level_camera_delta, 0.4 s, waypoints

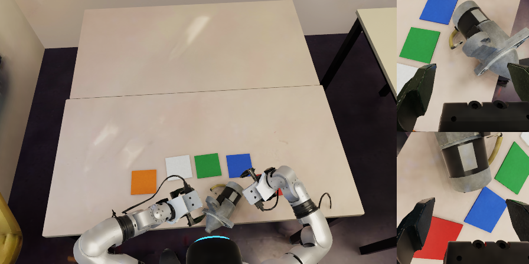R 169 976 322, -45 88 11, -55 -37 75, 82. L -6 942 260, 62 67 41, 40 17 -90, 81. Camera 1085, 0 88 48, 100 0 0

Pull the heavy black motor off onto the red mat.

R486507499497486487500 L509505488493479493501
